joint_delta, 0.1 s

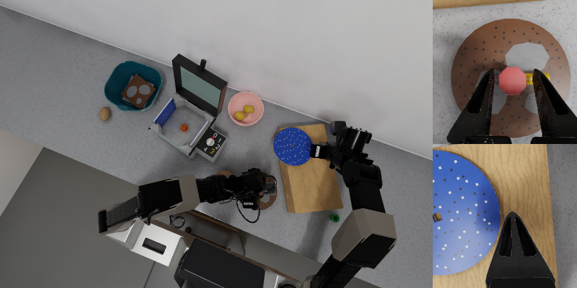R joints 8 128 -115 38 2 -10, 525 -240 136, 49 17 -86, 34 -94 1, 0. L joints -56 127 -85 4 -6 11, 292 -101 78, 25 -60 -76, -92 -39 0, 39. Camera 204 38 907, 22 9 -97, 38 -92 0

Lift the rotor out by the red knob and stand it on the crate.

L500502493514498500502
